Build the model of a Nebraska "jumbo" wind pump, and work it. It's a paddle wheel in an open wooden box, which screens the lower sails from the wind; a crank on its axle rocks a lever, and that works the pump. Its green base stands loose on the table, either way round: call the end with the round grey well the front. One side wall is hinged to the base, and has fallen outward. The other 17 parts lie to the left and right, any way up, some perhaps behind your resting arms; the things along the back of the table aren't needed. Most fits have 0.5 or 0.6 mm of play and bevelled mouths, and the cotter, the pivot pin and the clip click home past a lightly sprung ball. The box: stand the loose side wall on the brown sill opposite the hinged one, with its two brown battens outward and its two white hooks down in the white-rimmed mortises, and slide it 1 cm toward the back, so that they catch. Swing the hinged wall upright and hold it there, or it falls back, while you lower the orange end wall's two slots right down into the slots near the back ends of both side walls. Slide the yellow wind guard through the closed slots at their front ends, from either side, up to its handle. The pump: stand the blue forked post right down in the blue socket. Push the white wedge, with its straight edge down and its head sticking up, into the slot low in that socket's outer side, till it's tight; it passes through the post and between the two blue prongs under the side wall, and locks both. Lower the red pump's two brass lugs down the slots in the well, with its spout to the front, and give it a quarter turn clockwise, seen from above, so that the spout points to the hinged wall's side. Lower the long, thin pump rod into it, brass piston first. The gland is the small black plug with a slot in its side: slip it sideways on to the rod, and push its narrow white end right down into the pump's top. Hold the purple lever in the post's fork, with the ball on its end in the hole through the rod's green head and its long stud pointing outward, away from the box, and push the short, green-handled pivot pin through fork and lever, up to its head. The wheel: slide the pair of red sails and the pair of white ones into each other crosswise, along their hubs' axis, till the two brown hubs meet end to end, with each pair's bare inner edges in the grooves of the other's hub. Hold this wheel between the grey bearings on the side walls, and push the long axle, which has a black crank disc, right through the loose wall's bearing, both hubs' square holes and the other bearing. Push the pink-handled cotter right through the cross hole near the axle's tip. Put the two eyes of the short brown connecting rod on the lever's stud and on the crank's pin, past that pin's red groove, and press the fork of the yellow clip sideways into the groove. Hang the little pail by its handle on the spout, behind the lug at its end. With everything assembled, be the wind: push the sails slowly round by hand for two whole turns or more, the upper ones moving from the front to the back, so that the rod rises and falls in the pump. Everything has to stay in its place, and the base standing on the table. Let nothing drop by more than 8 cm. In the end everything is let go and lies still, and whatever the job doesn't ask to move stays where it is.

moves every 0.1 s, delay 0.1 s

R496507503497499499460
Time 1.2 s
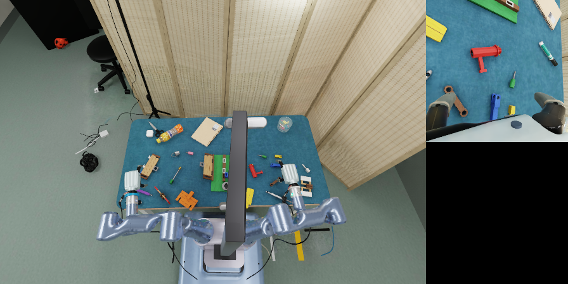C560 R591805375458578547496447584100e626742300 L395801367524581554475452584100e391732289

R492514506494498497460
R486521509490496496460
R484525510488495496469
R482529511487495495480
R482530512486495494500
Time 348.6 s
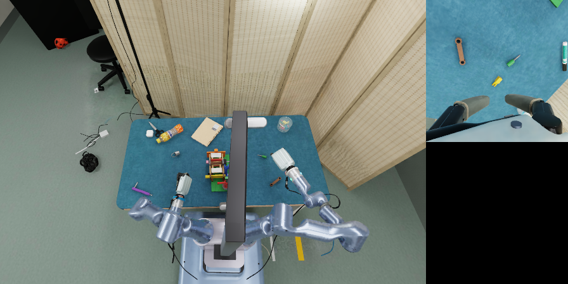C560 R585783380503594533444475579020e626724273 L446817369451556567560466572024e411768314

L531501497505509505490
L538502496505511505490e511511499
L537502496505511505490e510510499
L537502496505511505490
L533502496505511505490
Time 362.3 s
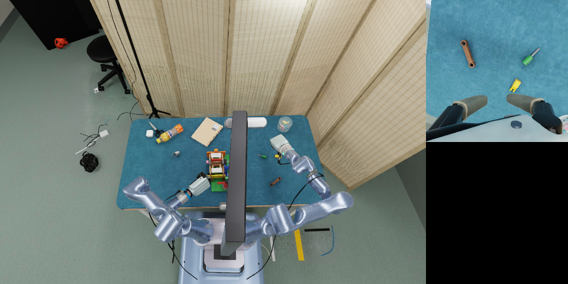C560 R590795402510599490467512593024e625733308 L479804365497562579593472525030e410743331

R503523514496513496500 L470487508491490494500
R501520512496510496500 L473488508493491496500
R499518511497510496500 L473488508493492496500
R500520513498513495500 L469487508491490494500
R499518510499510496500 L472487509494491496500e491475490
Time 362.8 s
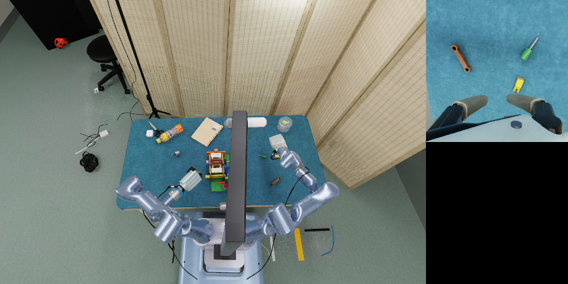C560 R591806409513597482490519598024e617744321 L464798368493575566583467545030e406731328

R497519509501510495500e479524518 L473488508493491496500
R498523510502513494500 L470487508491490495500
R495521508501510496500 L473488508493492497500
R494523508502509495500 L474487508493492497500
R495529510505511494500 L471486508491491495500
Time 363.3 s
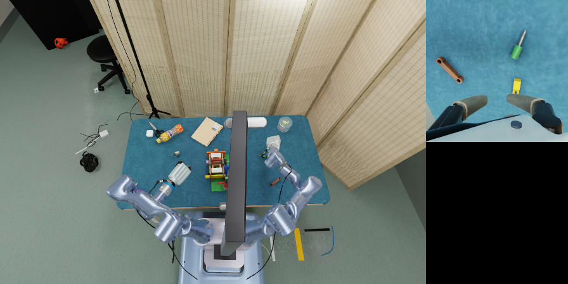C560 R590815414517597483511516598024e605755330 L451792371492584553572468562030e404717324

R493527506504508495500 L474487508494492497500
R493525505504506495500 L475488508495493498500
R495524506505506495500 L477490506493493496500
R493526503504505496500e472522501 L476489508494493498500
R494518503503503497500e478517500 L483492506496495499500
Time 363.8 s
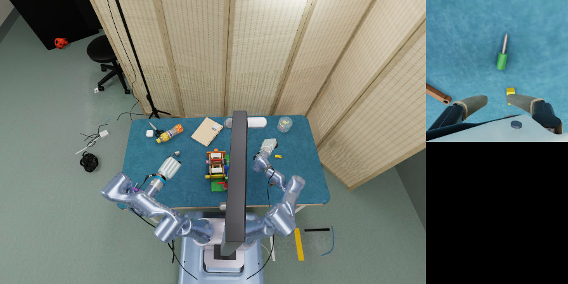C560 R587827416522597488524507597024e593764333 L440787373494591542560470574030e405705320

R495514502502502498500 L486493505497496499500
R496510503502502499500 L488495504497496499500
R497508501 L489495504498497500500
R497506501501500499500 L492496503498498499500
R498506501501500499500 L492496503498498499500
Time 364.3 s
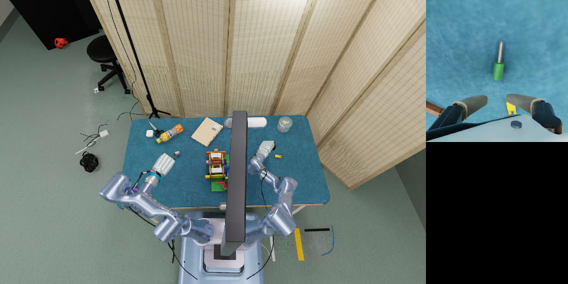C560 R586833417523597490528503596024e586769333 L434784375494593536554473580030e408698318

R498506501501501499500 L492496503498498499500
R497506502 L492497503498498500500
R497506502501500499500 L493497502498498500500
R498503501 L496498502
Re500496503 L498499501
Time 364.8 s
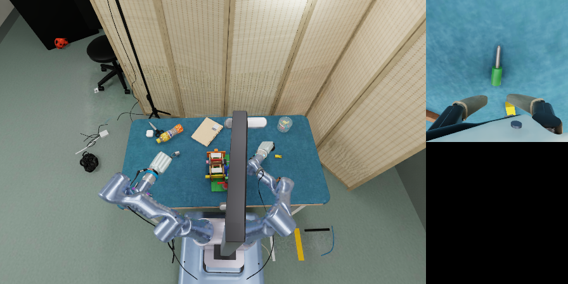C560 R585836418524597492529501596025e583770333 L431783376495595532551475582030e409695316

Re501496504
hold
hold
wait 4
R500500500502501503500
R501500499503502507500
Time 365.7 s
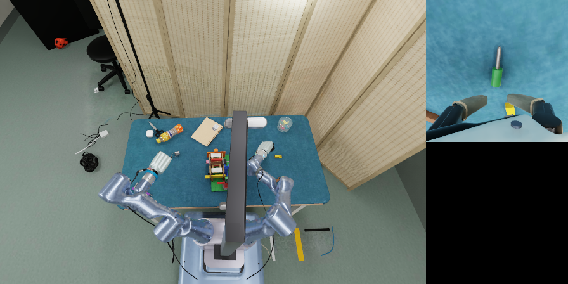C560 R584836418523597493529500596025e585770333 L430783376495595532551475582030e409694316

R504501498505502511500
R504500498506503514500
R505500498506503515500
R504500499506503516500
R505501498507503516500
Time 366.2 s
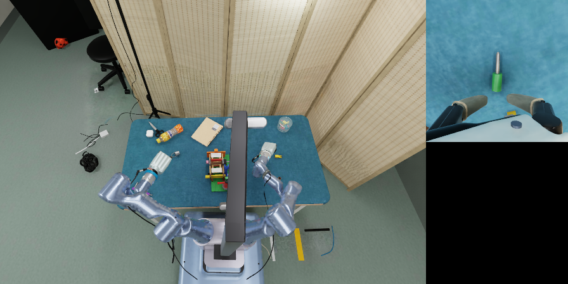C560 R585836417502600501533499594025e592771327 L430783376495595532551475582030e409694316

R505500497507503516500
R505500497506503516500
R505500498507503516500
R504500498507503516500
R504500498507503516500
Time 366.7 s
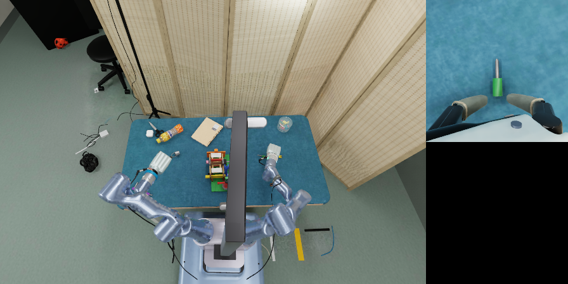C560 R587836416470594514539499592025e600773316 L430783376495595532551475582030e409694316

R503500498506502515500
R503501497506502514500
R502500498505502511500
R503501498503502509500
R501501499502501505500
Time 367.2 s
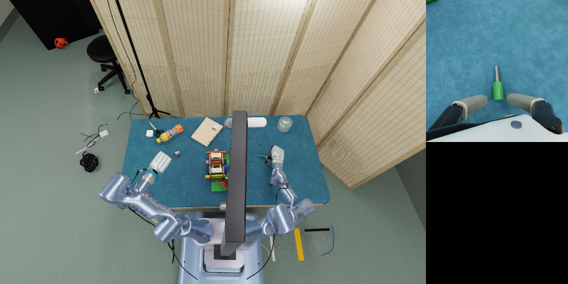C560 R587836416452584523543500590025e603775309 L430783376495595532551475582030e409694316

hold
hold
hold
hold
R500510501
R499518501
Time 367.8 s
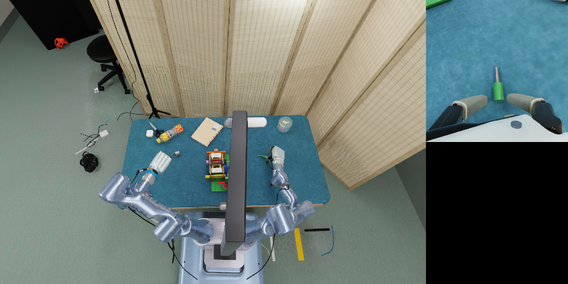C560 R588837416449583525543500590025e603776307 L430783376495595532551475582030e409694316

R498519500
R496514501
R498508501
R496506502
R496505503
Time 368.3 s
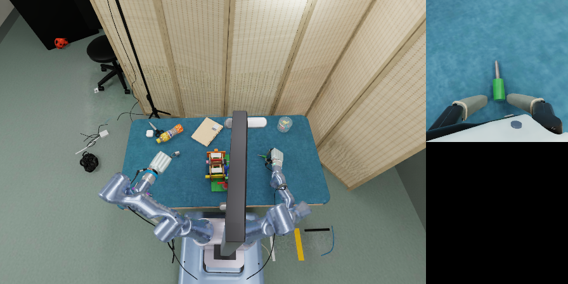C560 R587844416449583525544500590025e598779307 L430783376495595532551475582030e409694316

R494506503e499498507
R495506502e500497507
R497506502
R498506502
R495505502
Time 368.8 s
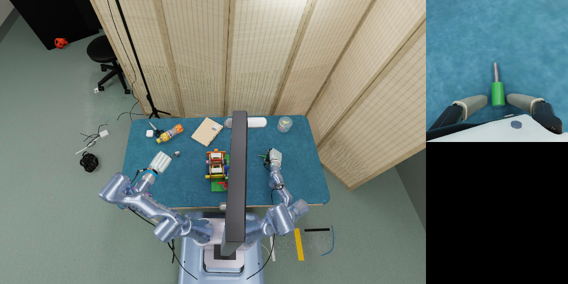C560 R586847417449583525544500590025e597779309 L430783376495595532551475582030e409694316

R497502501500500500472
R499500501500500500472
R499499500500500500489
R499499500500500500489
R500499500500500500489
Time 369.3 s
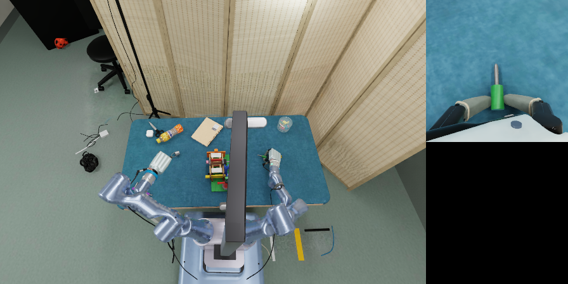C560 R585847417449582525544500590015e596780310 L430783376495595532551475582030e409694316

R501500500
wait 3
R500494500
R500488500
R500479501
R501474500
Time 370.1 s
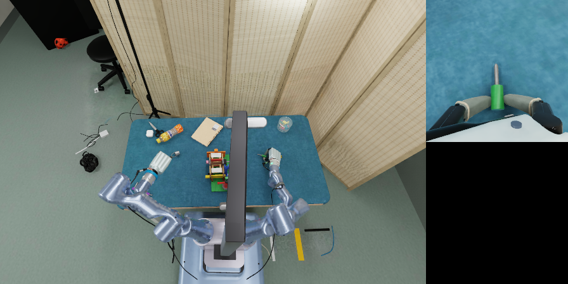C560 R584844417449583524543500590015e598779310 L430783376495595532551475582031e409694316

R501483500
R501495499
R501501499
hold
hold
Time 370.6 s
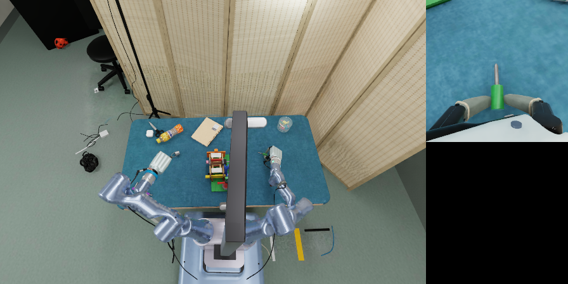C560 R585839417449582525544500590015e603775309 L430783376495595532551475582031e408696316

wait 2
R500488494501496496490 L494509497500500500495
R500477489502492493490 L488517493500500500495
R501469486504491491490 L482526489499499501500
R503469484504491490490 L481529487499499502500
R502475487503492492490 L485525489
R502477487502492493490 L485525489499497503500
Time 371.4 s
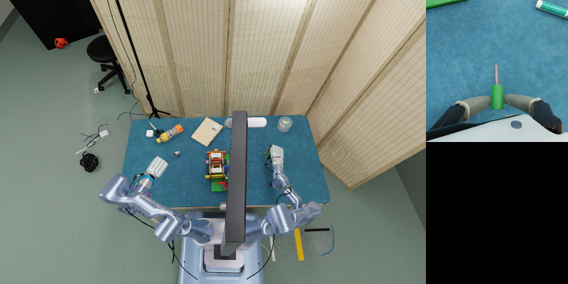C560 R584825411458588522529489595015e610771303 L423793372492595532550477583031e404704318

R501475486502491492490 L482527488499495506500
R501475487503492492490e512488484 L483527488498495506500
R501476487503492492490e511489483 L483527488497495507500
R500474486503491493490 L482528488497494509500
R501476488503492493490 L483527488497493508500
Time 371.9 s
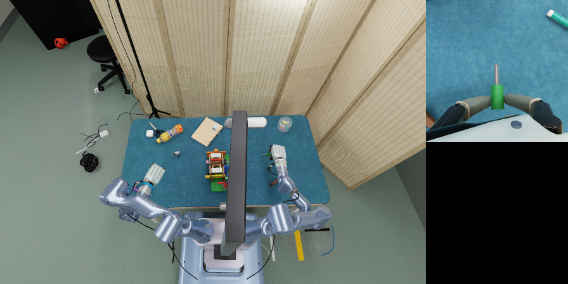C560 R585813404467592521511482598015e617763296 L413806366475593528546486588031e401715318

R501478487503492492490 L485527488497493507500
R500478486503491491490 L483529488498493508500
R500479487503491492490 L485527488498494507500
R500481487503491492490 L484527488498495506500
R501480487503491492490 L483528488498495506500
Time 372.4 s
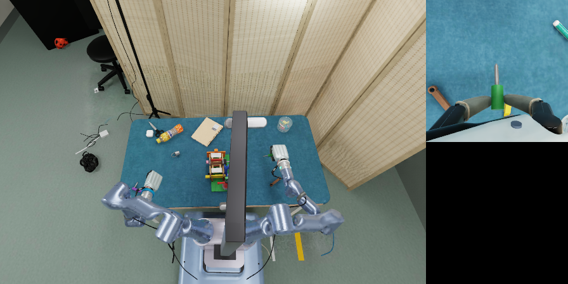C560 R585804399476595521496477597015e623755290 L405818361461590521539496592031e399725317

R500481488503491492490 L483527488499495506500
R501481486504491491490e503486480 L484527488499497503500
R500480484504489490490e502486477 L482528488500498502500
R500485488503492493490 L485522490
R500484487503491492490 L489520491
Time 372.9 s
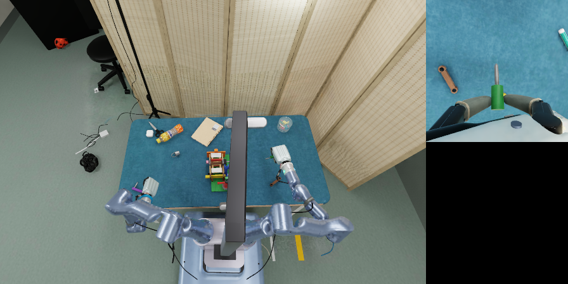C560 R585795392487596524476473593015e625747281 L396831355452586517534500594030e397737314

R500482484504489490490 L489518493
R500487488503492492490 L492513494
R501490490502494494490 L498506497
R500489490502493493490 L501502499
R500489489503493493490
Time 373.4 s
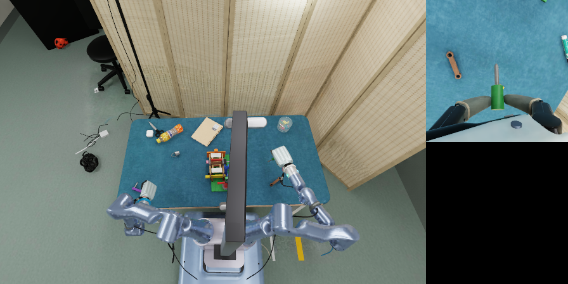C560 R585788386496596528460473587015e625742273 L393836353452586517533500594030e397742311

R500492492502494495490
R500494493501496496490
R500494494501496496490
R500494494502496496490
R500494495502496496490
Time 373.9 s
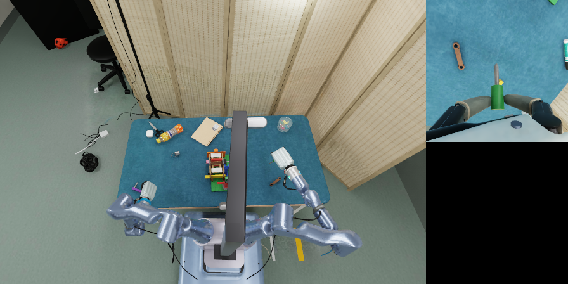C560 R585784382502595531449474582015e624739268 L393837353452586517533500594030e397743311

R500494495501496497490
R500495496501497498490
R501498498
hold
hold
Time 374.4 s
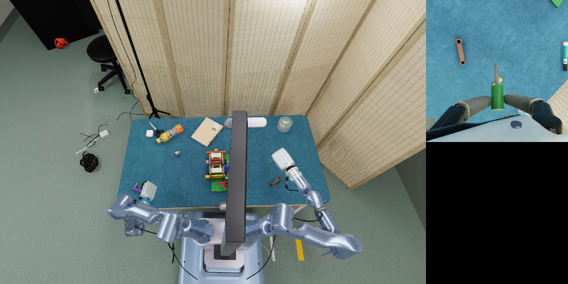C560 R585783380503595532445475580015e623739266 L393837353452586517533500594030e397743311

hold
L499510500
L498517501
L499520499
L499516499
L499510499
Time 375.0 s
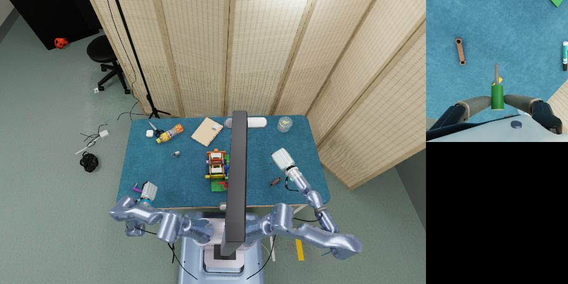C560 R585783380503595532445475579015e623739266 L392842353453586517534500594030e398747310

L498507500
L496507501
L495508501
L496507501
L496507501
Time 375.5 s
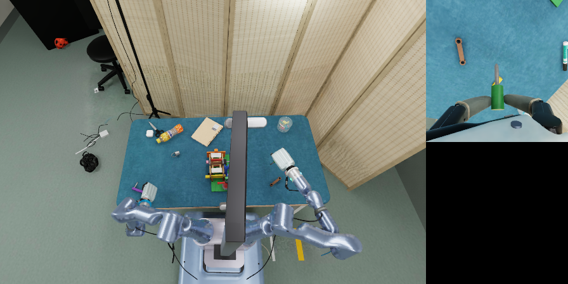C560 R585783380503595532445475579015e623739266 L391846353453586517534500594030e399751309

L496507501
L497505500
L498502500499500500471
L499501500499500500471
L499500500500500500490
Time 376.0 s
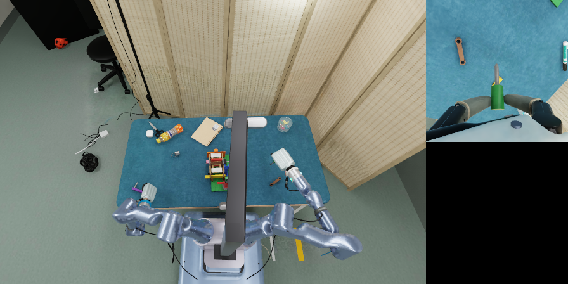C560 R585783380503595532445475579015e623739266 L390848354453587517534500594013e399753309

L499500500500500500490
L499500500500500500490
hold
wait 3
L500494500
L500488500
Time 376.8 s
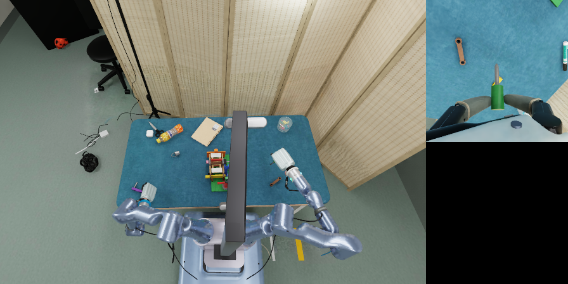C560 R585783380503595532445475579015e623739266 L390848353453587517533500594013e399752309

L499478501
L499471502
L499480503
L499491503
hold
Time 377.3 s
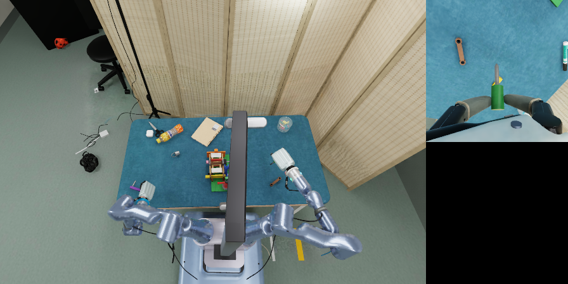C560 R585783380503595532445475579015e623739266 L390840353453587517533500594013e397744311

hold
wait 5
L511495502500503501491
L522489504501506501491
L531485505502508500491
L532484505502509500491
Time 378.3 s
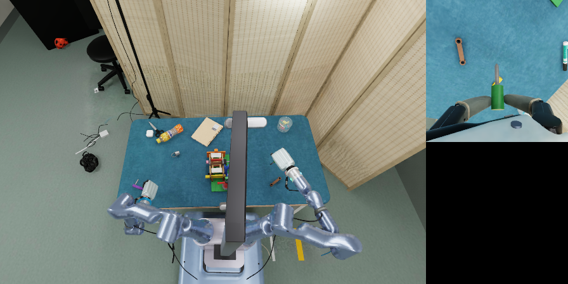C560 R585783380503595532445475579015e623739266 L396837354453586520539500592013e398743312

L531486505501508500491
L530485505502508500491
L532485505502508500491
L534485505502509500491
L522490504501506500491
